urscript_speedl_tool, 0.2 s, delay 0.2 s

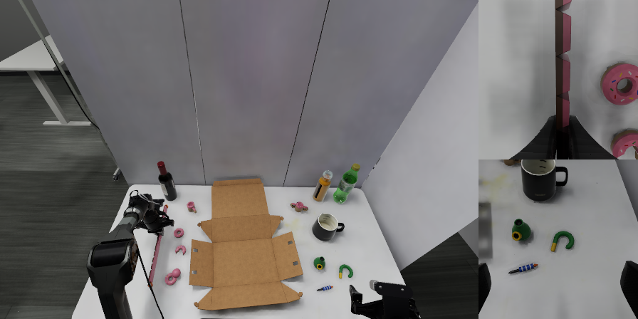R 375 709 190, 12 66 74, 99 -6 -11, 99. L -319 886 458, 6 100 2, 100 -6 5, 8. Camera 945, 1 71 71, 100 -1 0

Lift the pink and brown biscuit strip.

speedl(in_tool([0.077, 0.022, 0.015, -0.11, 0.29, -0.06]), a=5) # right
rq_move(0) # right
speedl(in_tool([-0.065, 0.110, -0.018, -0.24, -0.05, -0.27]), a=5) # left
rq_move(255) # left
